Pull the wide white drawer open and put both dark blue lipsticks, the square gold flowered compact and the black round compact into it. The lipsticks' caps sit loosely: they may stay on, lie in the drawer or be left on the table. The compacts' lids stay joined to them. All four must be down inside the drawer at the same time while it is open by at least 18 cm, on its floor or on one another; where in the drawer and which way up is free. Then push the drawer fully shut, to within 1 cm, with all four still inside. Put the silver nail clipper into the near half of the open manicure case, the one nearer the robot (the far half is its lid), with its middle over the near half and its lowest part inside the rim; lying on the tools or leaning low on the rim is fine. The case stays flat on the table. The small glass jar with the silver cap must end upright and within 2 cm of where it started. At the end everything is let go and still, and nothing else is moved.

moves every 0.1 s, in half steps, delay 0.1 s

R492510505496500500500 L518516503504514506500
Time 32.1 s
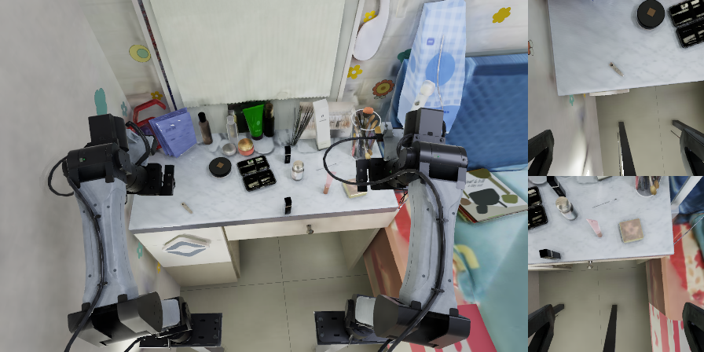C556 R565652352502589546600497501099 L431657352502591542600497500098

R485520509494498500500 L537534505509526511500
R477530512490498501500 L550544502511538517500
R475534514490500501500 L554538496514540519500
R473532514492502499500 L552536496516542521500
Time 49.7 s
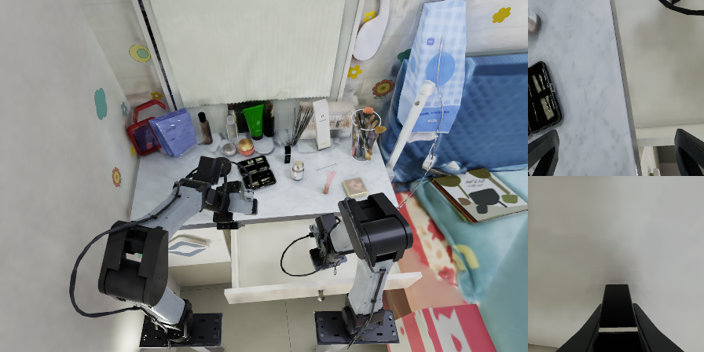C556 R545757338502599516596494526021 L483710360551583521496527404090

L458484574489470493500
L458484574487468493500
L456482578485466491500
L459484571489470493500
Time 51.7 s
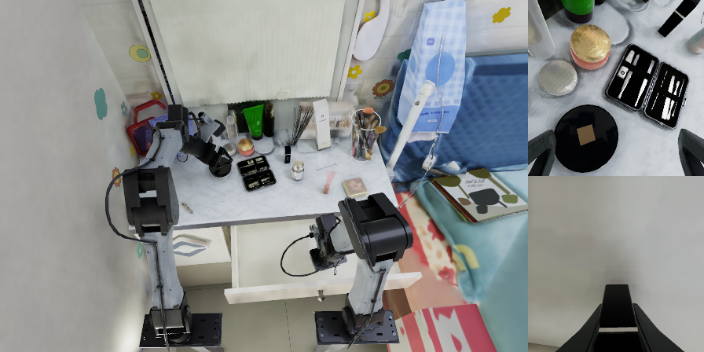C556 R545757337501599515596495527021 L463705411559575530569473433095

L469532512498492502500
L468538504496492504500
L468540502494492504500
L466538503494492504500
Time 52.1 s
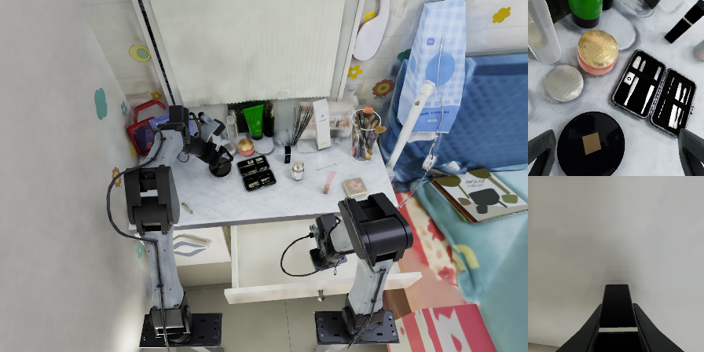C556 R545757337501599515596495527021 L464707414559574533570473434095

L466538505496494504500
L466538503496494504500
L466532501496494506500
L466526501496494506500
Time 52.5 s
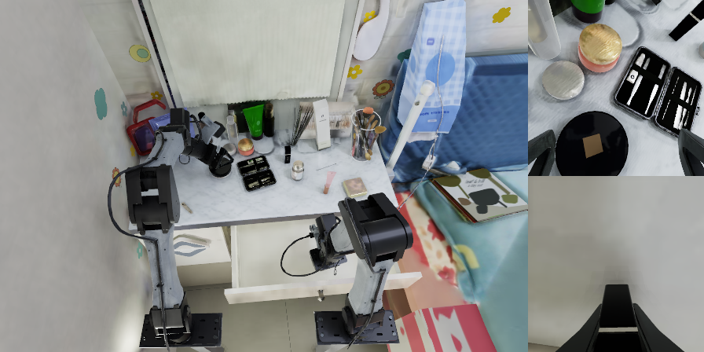C556 R545757337501599515596495527021 L463710414559574532571471435095

L466520503498494506500
L466520503498494506500
L466520503498496506500
L466520501498496506500
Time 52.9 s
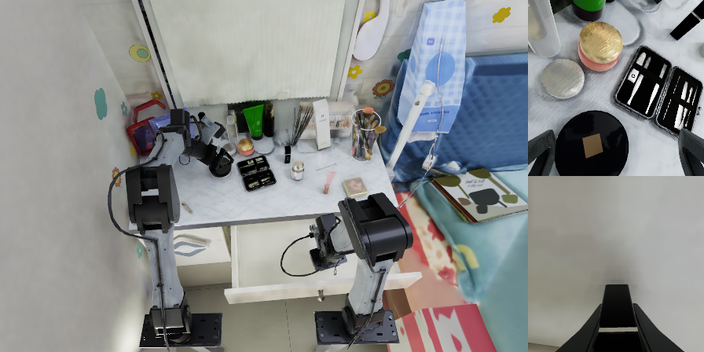C556 R545757337501599515596495527021 L463711414559574532571471436095

L466520501498496506500
L468518502498496506500
L468518502498496506500
L468518502498496506500
L468518502498496506500
L468518502498496506500
L472514502500496506500
L480510502500498506500
L490506499
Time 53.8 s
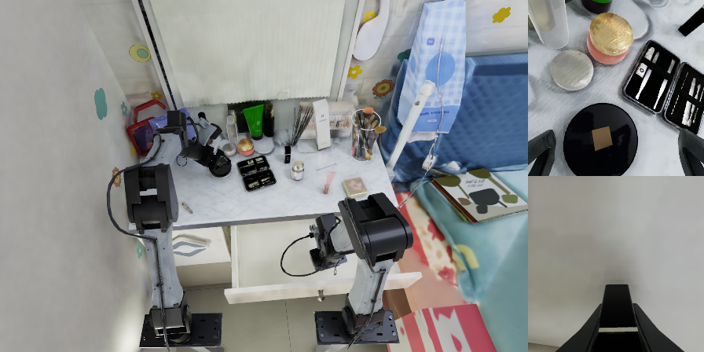C556 R545757337501599515596495527021 L460712414559574533572471437095

L494504498
L494504498
L494504498
L494504498
L494504498
L496504498
L496504498
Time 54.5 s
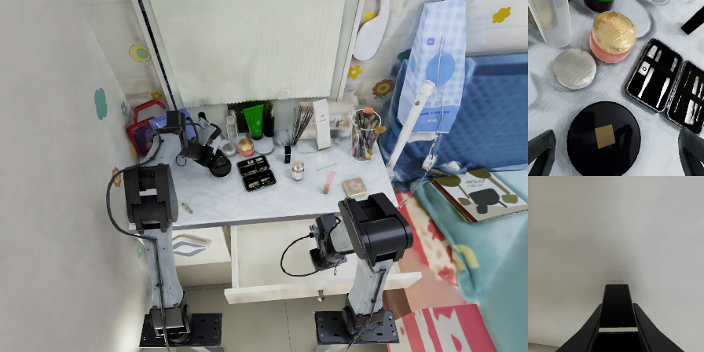C556 R545757337501599515596495527021 L460713414558575533573472437095

hold
hold
hold
R500500500502500500531 L496508498502500502500
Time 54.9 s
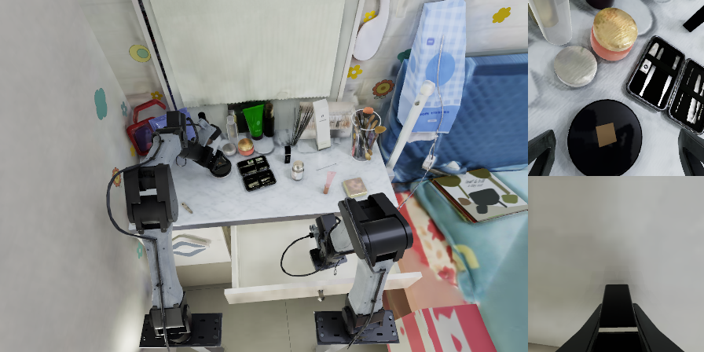C556 R545757337501599515596495527021 L459713414557575533573472437095

R500500500500500500531 L494518494
R499476510504500500518 L496526494
R496452524510500501500 L496530498
R493428535514500501500 L498530500
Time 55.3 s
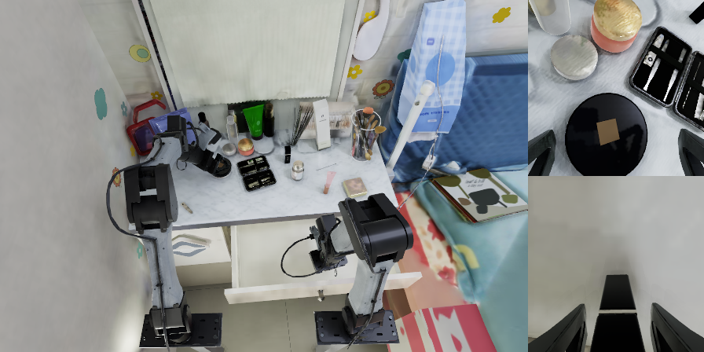C556 R545756336502599513596495527050 L459717413557576533573473437095

R491416541516500503500 L498536500
R487414545512498501500 L498544498
R482414550508496501500 L500548498
R477420560502494498500 L500542498
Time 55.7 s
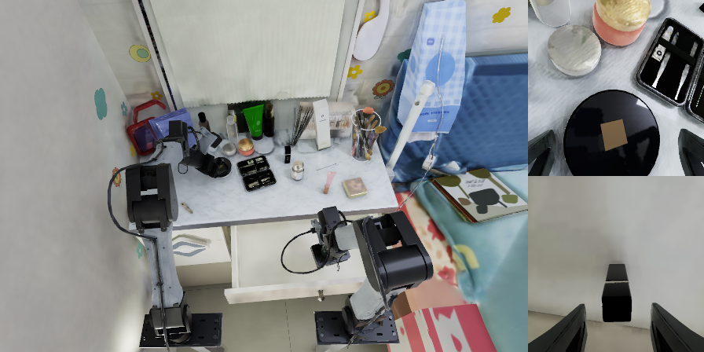C556 R545747336502599514596495527050 L459722414556575534573474437095

R471424566496492496500 L500536500
R467428571496490496500 L500530500
R467436571498490496500 L500536498
R469440567498490496500 L499534492
